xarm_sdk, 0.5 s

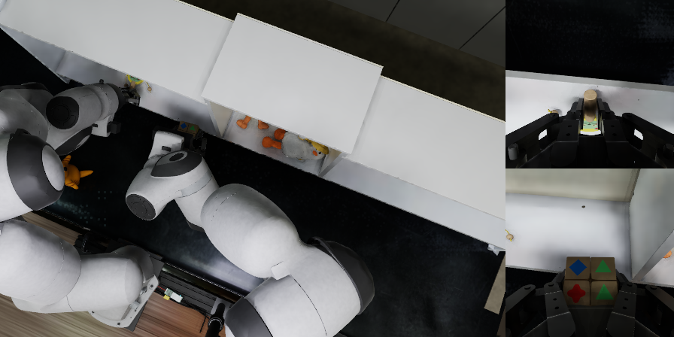R 416 231 156, 69 12 -71, 16 -99 -1, 48. L 461 451 116, 49 7 -87, -15 99 0, 14. Camera 221 -42 1197, 16 7 -98, 40 -92 0
right.set_servo_cartesian([415.7, 231.1, 156.1, -179.3, -44.7, 8.5])
right.set_gripper_position(481)
left.set_servo_cartesian([461.1, 451.3, 116.2, -180.0, 29.6, -171.5])
left.set_gripper_position(143)

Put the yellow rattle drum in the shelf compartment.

right.set_servo_cartesian([500.6, 265.1, 127.7, -180.3, -44.5, 11.1])
right.set_gripper_position(83)
left.set_servo_cartesian([463.5, 450.0, 117.9, -180.0, 30.1, -171.8])
left.set_gripper_position(0)
